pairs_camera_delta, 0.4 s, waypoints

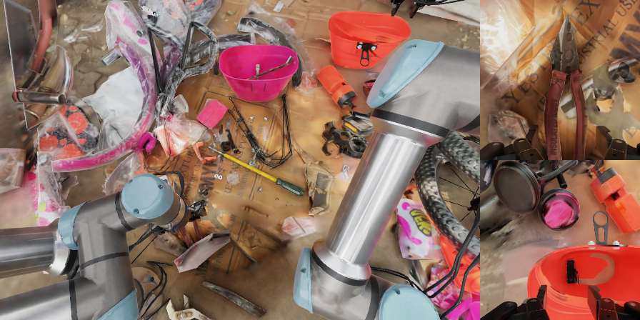R 504 -455 772, 3 40 92, -98 -15 10, 50. L -153 179 711, 3 39 92, 92 -37 13, 69. Camera 764, -3 -39 -92

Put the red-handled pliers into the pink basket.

R: position x=+0 y=+0 z=+0 | L: position x=+0 y=+8 z=+21 grip=+1
